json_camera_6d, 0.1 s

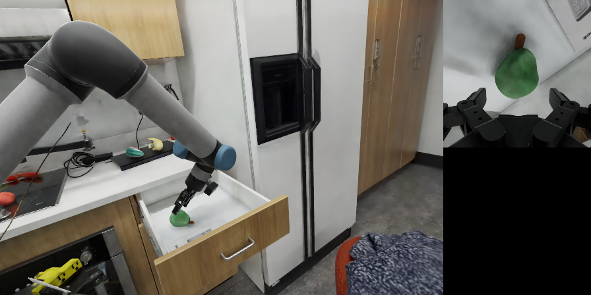R -165 241 855, -51 84 17, -23 6 -97, 85. Camera 378, -13 -94 -32
{"arm": {"position": [-0.165, 0.241, 0.855], "rotation": [0.829, 0.534, -0.169, -0.233, 0.055, -0.971], "gripper": 0.085}}

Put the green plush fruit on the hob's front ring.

{"arm": {"position": [-0.164, 0.265, 0.856], "rotation": [0.829, 0.534, -0.168, -0.232, 0.055, -0.971], "gripper": 0.085}}
